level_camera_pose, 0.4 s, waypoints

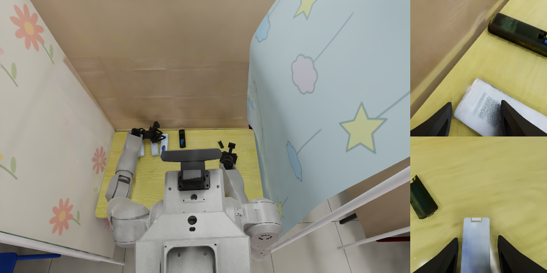R 126 1359 722, 15 68 72, 96 7 -27, 40. L -332 1350 873, 69 63 36, 52 -9 -85, 48. Camera 1372, -2 84 54, 100 3 0
R531840430515568572596507473040 L417837468569563536552491415048

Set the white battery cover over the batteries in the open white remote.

R531841430515568572596507474032 L417838468568563536552491415041
